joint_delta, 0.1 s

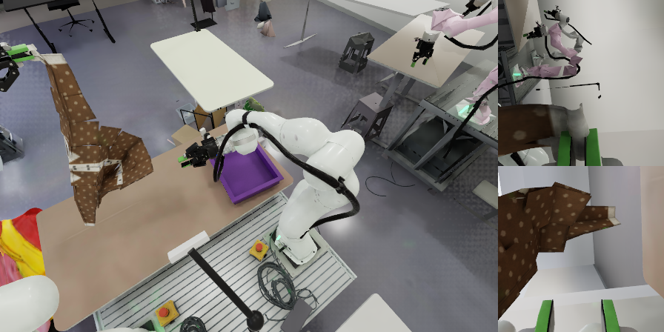R joints 25 -21 -14 -149 97 113 -35, 426 -106 288, 17 98 -9, -7 -8 -99, 36. L joints -24 -1 20 -62 -82 96 -28, 484 116 808, 7 -99 -7, 1 -7 100, 10. Camera -212 -10 1081, 47 -33 -82, -57 -82 0

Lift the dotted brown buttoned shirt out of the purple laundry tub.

R485621452546490415415499 L500500500500500500500490
